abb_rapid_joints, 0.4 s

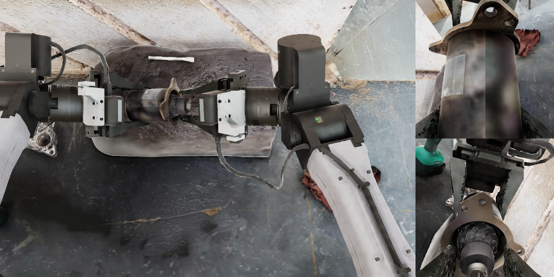R joints 13 81 70 -29 -62 -74, 305 -6 294, 15 94 -30, 82 5 57, 39. L joints -1 88 73 -49 69 87, 319 69 258, 14 -94 -33, -92 1 -40, 53. Camera 29 -18 871, 36 -3 -93, 0 -100 3
T_ROB_R: MoveAbsJ [12.9,80.8,69.6,-29.1,-62.3,-73.9], vmax, fine, tool0;
T_ROB_R: g_MoveTo 39.4;
T_ROB_L: MoveAbsJ [-0.7,88.0,73.2,-48.8,68.7,87.3], vmax, fine, tool0;
T_ROB_L: g_MoveTo 53.4;

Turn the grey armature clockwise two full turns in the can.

T_ROB_R: MoveAbsJ [13.0,80.9,69.7,-30.8,-60.9,-111.5], vmax, fine, tool0;
T_ROB_R: g_MoveTo 16.0;
T_ROB_L: MoveAbsJ [-0.7,88.2,73.3,-49.1,68.6,87.6], vmax, fine, tool0;
T_ROB_L: g_MoveTo 12.1;
